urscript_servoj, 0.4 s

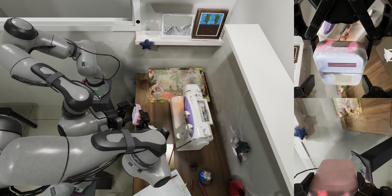R joints 26 -13 -22 -148 60 101 -23, 330 -54 303, -29 87 -41, -25 -48 -84, 81. L joints 12 -49 -82 -139 14 120 -30, 298 -23 302, 72 49 -49, -24 -49 -84, 88. Camera 376 -380 1064, -1 50 -86, 100 1 0
servoj([0.4585, -0.2334, -0.3896, -2.5788, 1.0410, 1.7573, -0.3990]) # right
rq_move(21) # right
servoj([0.2061, -0.8518, -1.4235, -2.4329, 0.2467, 2.1008, -0.5256]) # left
rq_move(0) # left

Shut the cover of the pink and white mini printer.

servoj([0.4726, -0.2265, -0.3807, -2.5596, 1.0438, 1.7593, -0.3790]) # right
rq_move(136) # right
servoj([0.2061, -0.8518, -1.4229, -2.4354, 0.2467, 2.1007, -0.5256]) # left
